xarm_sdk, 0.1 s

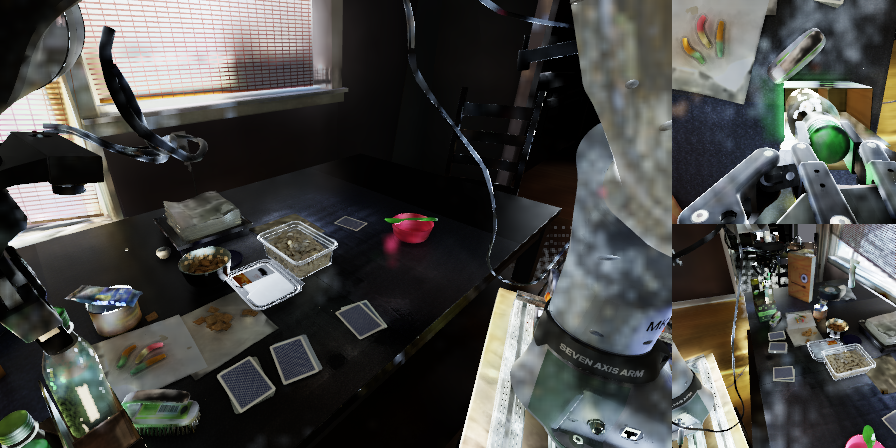R 505 376 239, 0 -16 -99, -98 19 -3, 27. Camera 130 454 493, 44 -77 -46, -87 -50 0
arm.set_servo_cartesian([504.8, 376.3, 239.2, -178.1, -9.0, -101.2])
arm.set_gripper_position(260)

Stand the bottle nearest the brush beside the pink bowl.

arm.set_servo_cartesian([500.9, 382.1, 280.1, -180.0, -8.6, -99.8])
arm.set_gripper_position(0)
